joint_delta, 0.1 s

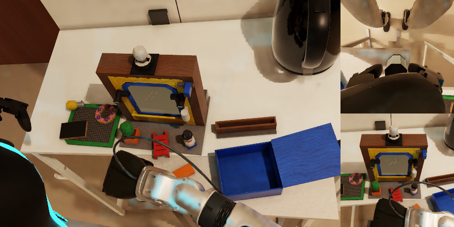R joints -30 -29 63 -15 -66 -12 19, 177 45 38, -1 -2 -100, -12 99 -2, 50, tips -31 52 128, -30 110 124, -56 44 54. L joints 24 72 28 -8 -3 -15 -37, 212 270 170, -14 -32 -94, 92 -39 -1, 31, tips 7 67 131, 4 106 135, 43 41 59. Camera 22 -196 708, 44 27 -86, 21 -96 -20

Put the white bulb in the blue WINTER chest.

R499499497494506500504509t500500500m500500500 L500500500500500500500497t500500500i500500500
